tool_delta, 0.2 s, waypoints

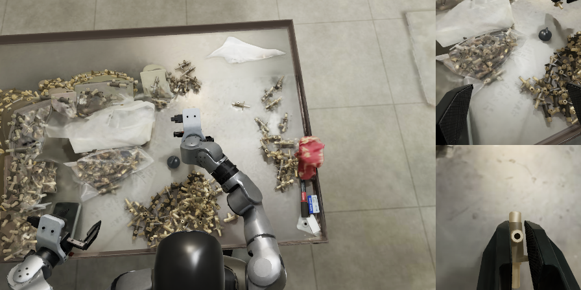R -83 932 359, -5 75 66, 100 0 8, 12. L -327 780 79, 28 60 75, 95 -3 -33, 82. Camera 985, -1 95 31, 100 1 0

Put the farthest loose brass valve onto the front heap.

R481487474514500484488 L500500500500500500500
